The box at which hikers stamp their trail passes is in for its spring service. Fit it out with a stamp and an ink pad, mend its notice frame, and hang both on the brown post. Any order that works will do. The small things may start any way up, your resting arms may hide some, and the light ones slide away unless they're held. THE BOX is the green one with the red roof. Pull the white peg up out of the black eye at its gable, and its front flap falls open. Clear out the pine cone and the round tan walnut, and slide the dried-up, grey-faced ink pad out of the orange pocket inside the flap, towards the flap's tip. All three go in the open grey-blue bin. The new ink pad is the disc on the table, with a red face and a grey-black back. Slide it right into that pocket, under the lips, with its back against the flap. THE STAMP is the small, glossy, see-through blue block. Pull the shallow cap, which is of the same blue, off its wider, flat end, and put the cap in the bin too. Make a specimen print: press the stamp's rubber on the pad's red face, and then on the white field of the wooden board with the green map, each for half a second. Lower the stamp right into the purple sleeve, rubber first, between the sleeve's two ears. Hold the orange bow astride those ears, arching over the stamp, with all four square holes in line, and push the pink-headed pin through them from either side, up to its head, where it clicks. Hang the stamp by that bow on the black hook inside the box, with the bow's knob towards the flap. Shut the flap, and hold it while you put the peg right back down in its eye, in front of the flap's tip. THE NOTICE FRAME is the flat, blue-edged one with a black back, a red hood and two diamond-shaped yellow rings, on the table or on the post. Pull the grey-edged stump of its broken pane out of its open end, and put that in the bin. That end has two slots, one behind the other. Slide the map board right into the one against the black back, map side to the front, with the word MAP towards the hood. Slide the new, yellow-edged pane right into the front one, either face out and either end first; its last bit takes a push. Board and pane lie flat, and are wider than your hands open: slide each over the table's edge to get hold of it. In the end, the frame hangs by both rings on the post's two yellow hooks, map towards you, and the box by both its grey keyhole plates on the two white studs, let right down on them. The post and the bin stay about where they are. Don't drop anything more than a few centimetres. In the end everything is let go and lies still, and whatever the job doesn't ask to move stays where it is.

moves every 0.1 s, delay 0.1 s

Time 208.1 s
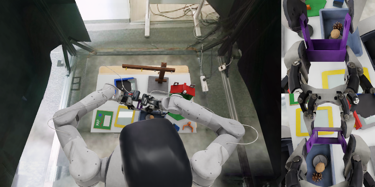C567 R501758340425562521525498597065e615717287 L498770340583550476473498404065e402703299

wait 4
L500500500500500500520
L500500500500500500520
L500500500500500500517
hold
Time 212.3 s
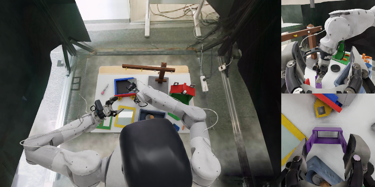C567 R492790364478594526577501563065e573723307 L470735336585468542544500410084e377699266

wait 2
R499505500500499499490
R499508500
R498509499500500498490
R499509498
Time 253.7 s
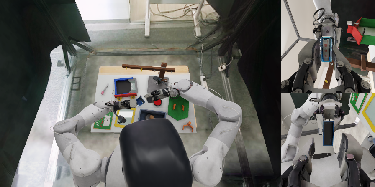C567 R506744347405525482525597501042e605691302 L495750340597476499524597499019e398717287

R492503496
R492503496
R492503496
R492503497
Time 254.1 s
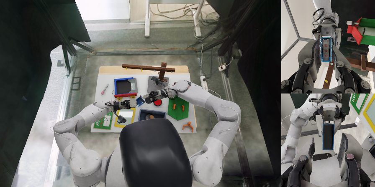C567 R503745346405525482525597501042e604691303 L495750340597476499524597499019e398717287

R494503498
R497502498500500500460
R499501499500500500460
R499500499500500500473
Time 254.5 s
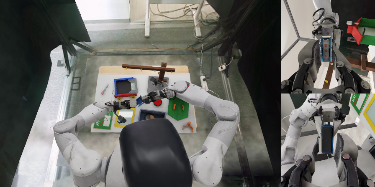C567 R501746346405525482525597501024e604692303 L495750340597476499524597499019e398717287

R499500500500500500480
R499500500500500500480
R499500499500500500480
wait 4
R502499502 L499501499
R505498504 L497501498
R507498506 L496502497
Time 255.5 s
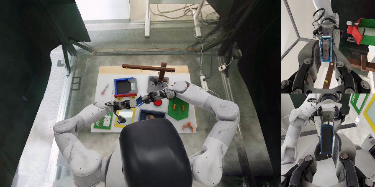C567 R502746345405525481525597501020e604692303 L495750339597476499524597499019e398717287

R507498507 L495502498e498507491
R506498506 L497500498e499509490
R506497505 L497498500
R506497506 L497499499
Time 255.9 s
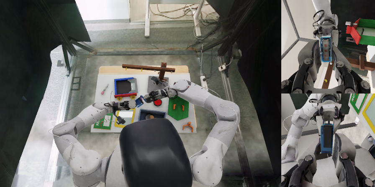C567 R504746347405525481525597501020e604692303 L493751338597476499524597499019e397718284

R505498506 L497500498
R503499504 L498499499
R502499502 Le500504496
R501499502 Le501504496
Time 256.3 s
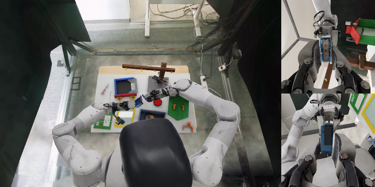C567 R505745348405525482525597501020e604692303 L492752338597476499524597498019e396719284

hold
hold
hold
hold
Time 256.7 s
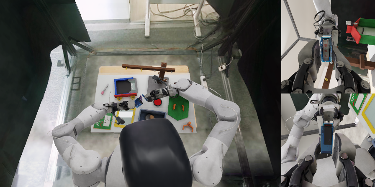C567 R505745348405525482525597501020e604692303 L492751338597476499524597499019e396720283

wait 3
L499502502493497503490
L498505504487495506490
L496506502485494508490
L496505503485494508490
L496504502485494507490
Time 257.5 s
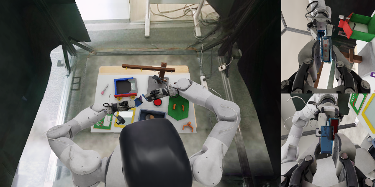C567 R506745349405525482525597501020e604692303 L492753340598484509517597485019e392716280

L496504503484493507490
L496504502484494507490
L496503502485494507490
L496504503485493508490
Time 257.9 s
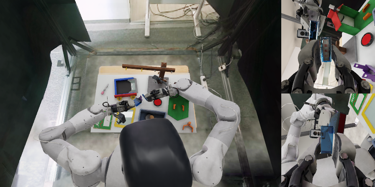C567 R506745349405525482525597501020e604692303 L490756341598499520508593463019e386710277

L496504503485493508490e491491490
R500511493501500492490 L496503503485494507490e493492491
R499522487503500485490 L496502505485493506490
R499525483503499483490 L496503505485493507490
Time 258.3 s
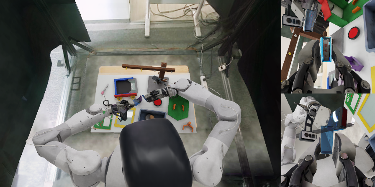C567 R505747348406530482530595502020e604690303 L488759342595517527502582443019e382706273

R500525483503499483490 L496502504485494507490
R499524483504499483490 L496502504486494507490
R499525483503499483490e497491501 L496502505486493508490
R499525482503499483490e496494502 L496502505485493508490
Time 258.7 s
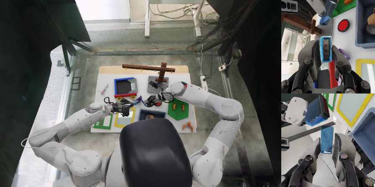C567 R505758341419557484557582506020e603683303 L487762343588537531500565424019e381702273

R497523483504500484490 L496501505486494507490
R497523482504499484490 L496502506486494507490
R499525482503499484490 L497503506485494507490
R500526483503499483490 L498502505486494507490
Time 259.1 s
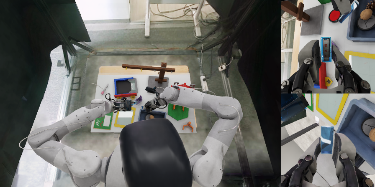C567 R504768335436576488575565509020e599680305 L484764344579554528501545411019e381700275

R500526483503499483490 L497502506486494508490
R499525482503499483490 L497502505485494508490
R499525482503499483490 L497501507486493507490e508504513
R499527483503499485490e477511509 L497502507487494507490e509505513
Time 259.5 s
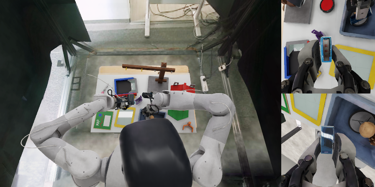C567 R503779329457590491589544511020e590678309 L483765345570569521506523403019e384699280

R499528486503499488490e480517508 L498502505489495505490
R497524487501499491490 L498501505492496504490
R498519493500499495490 L497502504493497504490
R499516498 L498502503494497503490
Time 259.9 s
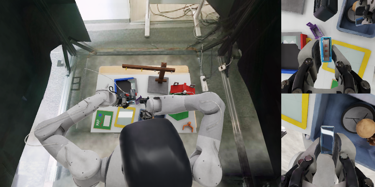C567 R502789324473596493595528513020e581682313 L482766346563577514511509401019e387701284

R501515500 L498502503495498503490
R501513499 L498502502496498503490
R501511499 L499501502497498502490
R501509499 L499502501498499501490
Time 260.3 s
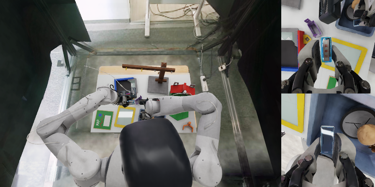C567 R502794324473596493595527514020e579685313 L482766346559580510514503401019e389700287

R501508500501500499490 L498502501498499501490
R501508500 L498502501497499502490
R501509499e501510500 L499501501497499502490
R502507499e502508500 L499501501
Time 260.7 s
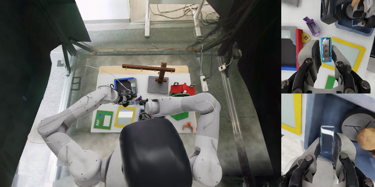C567 R502796324474596494595526514020e578687314 L482767346558581509515500401019e390700288

R501503499499501500514 L499502501
R500501500500501500513 L499501500
R500501500500500500511
hold
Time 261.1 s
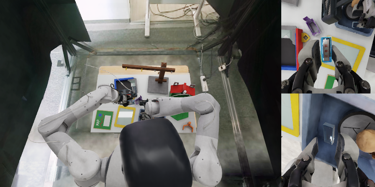C567 R502797324475597494596526513031e579688314 L482767347558581508516499401019e390700289

hold
hold
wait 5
R502485500
R503470500
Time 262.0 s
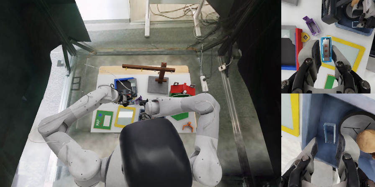C567 R502797324475597493596526514032e579687313 L482767346557582508516499401019e390700289

R501461503
R500474502
R514486504503503498512 L513506504
R529492505504506496512 L526512508
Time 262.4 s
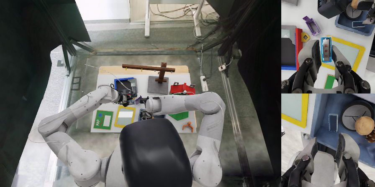C567 R503786324475597494596526514032e582681312 L482767346557582508516499401019e390700289

R535492506505506496507 L534515508
R522494503503503498500 L520510505
R522498503502504497513 L519510505
R530500505504505496513 L525513509
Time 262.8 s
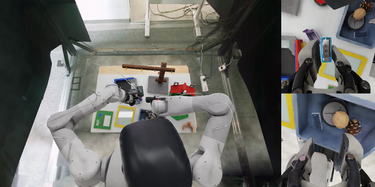C567 R515784326480598501598520508046e590677309 L492772350557582508516499401019e398704295

R537501506505506496508 L533515507
R525500504503504497500e509488493 L521510505
R525500504503504497512e506487494 L521510505e519513507
R532499506505505496512 L527512509e525516509
